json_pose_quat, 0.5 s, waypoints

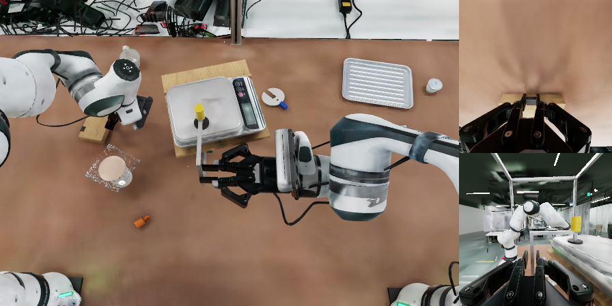R 240 60 402, -1 100 0, 100 1 0, 23. L 574 436 29, 8 42 -91, -99 17 0, 27. Camera 3 0 1023, 42 2 -91, 3 -100 -1
{"right": {"position": [0.240, 0.060, 0.402], "rotation": [0.504, -0.497, -0.500, -0.498], "gripper": 0.023}, "left": {"position": [0.574, 0.436, 0.029], "rotation": [0.167, -0.629, 0.746, 0.139], "gripper": 0.027}}

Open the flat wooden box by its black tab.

{"right": {"position": [0.240, 0.033, 0.403], "rotation": [0.505, -0.497, -0.501, -0.497], "gripper": 0.022}, "left": {"position": [0.574, 0.440, 0.048], "rotation": [0.097, -0.638, 0.760, 0.080], "gripper": 0.005}}
